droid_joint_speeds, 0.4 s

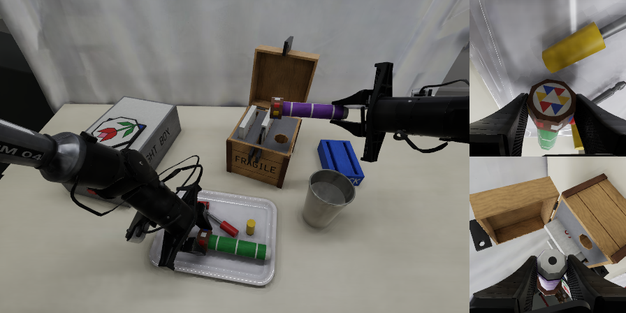R joints -10 84 -49 81 40 5, 392 -227 227, 71 53 -47, -57 2 -82, 29. L joints -34 107 -46 -55 30 -67, 216 43 34, -6 -45 -89, 99 -17 2, 44. Camera 20 -22 492, 68 0 -73, 2 -100 1

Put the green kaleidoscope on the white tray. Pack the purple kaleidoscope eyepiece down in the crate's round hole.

[0.00, 0.00, 0.00, 0.00, 0.00, 0.00, 1.00, 0.01, 0.00, 0.03, -0.08, -0.02, 0.06, 0.39]
